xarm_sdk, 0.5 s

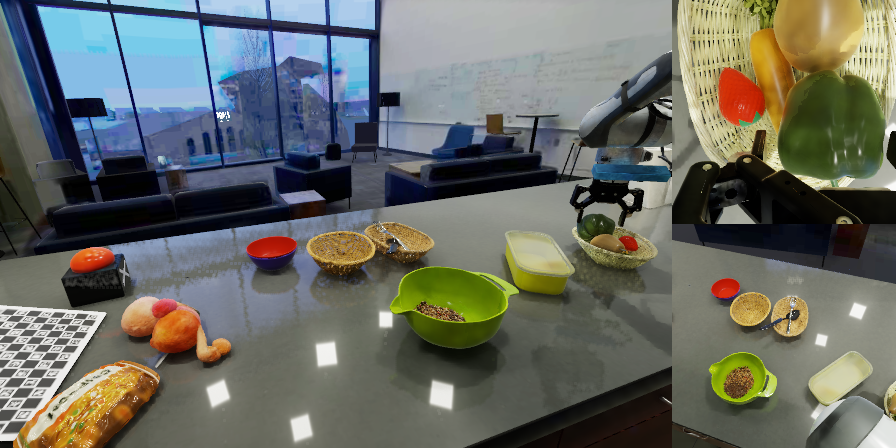R 551 -369 79, 0 0 -100, 72 69 0, 87. Camera 3 588 416, 89 -31 -35, -34 -94 -4
arm.set_servo_cartesian([550.7, -369.0, 78.8, -180.0, 0.0, 133.7])
arm.set_gripper_position(850)

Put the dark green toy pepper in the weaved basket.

arm.set_servo_cartesian([532.9, -369.8, 167.3, -179.9, -0.1, 133.7])
arm.set_gripper_position(848)
